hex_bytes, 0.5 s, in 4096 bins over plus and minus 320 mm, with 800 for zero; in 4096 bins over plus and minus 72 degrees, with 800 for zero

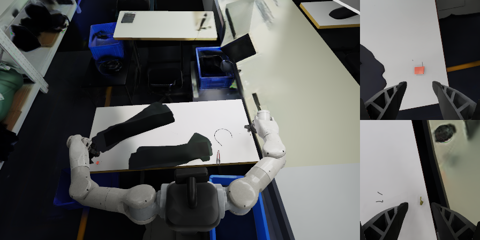R 500 1229 696, 2 98 21, 99 1 -15, 37. L -605 1196 487, -6 100 0, -17 -1 -99, 40. Camera 1271, -2 83 55, 100 2 0

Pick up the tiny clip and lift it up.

7FE7FD8048038018008A6800800800800800800824
